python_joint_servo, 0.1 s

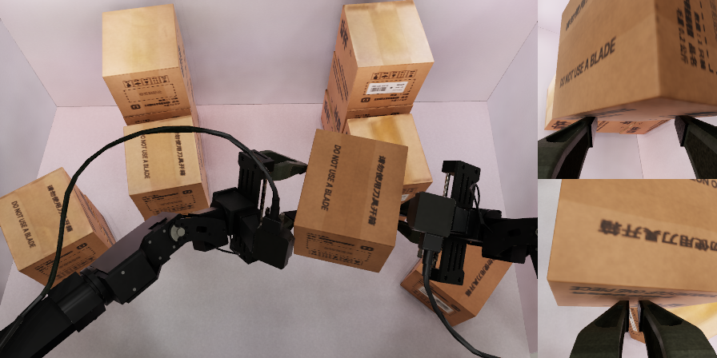R joints 2 -37 34 -147 -66 93, 251 -180 377, 40 54 -74, 92 -20 35, 6. L joints -42 -15 29 134 -22 -66, 288 -38 372, 43 -77 -47, -62 12 -77, 69. Camera 11 1 985, 44 0 -90, 0 -100 0
right.servo_j([0.034, -0.654, 0.595, -2.559, -1.153, 1.621])
right.gripper.move(0.006)
left.servo_j([-0.734, -0.268, 0.510, 2.337, -0.381, -1.152])
left.gripper.move(0.069)

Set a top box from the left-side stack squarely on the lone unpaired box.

right.servo_j([-0.262, -0.754, 0.688, -2.494, -1.319, 1.465])
left.servo_j([-0.937, -0.138, 0.388, 2.348, -0.323, -1.188])
